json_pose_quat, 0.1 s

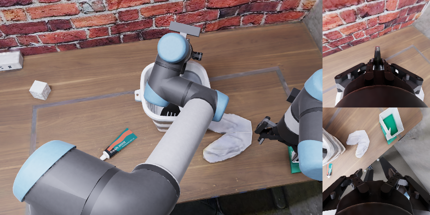R 323 -253 309, -3 0 -100, -67 -74 2, 85. L 736 -96 243, 55 -29 -79, -46 -89 0, 23. Camera 92 101 1044, 48 -9 -87, -18 -98 0
{"right": {"position": [0.323, -0.253, 0.309], "rotation": [0.005, 0.932, -0.361, -0.013], "gripper": 0.085}, "left": {"position": [0.736, -0.096, 0.243], "rotation": [0.078, 0.918, -0.226, 0.316], "gripper": 0.023}}

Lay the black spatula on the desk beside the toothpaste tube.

{"left": {"position": [0.740, -0.098, 0.268], "rotation": [0.078, 0.919, -0.226, 0.312], "gripper": 0.000}}
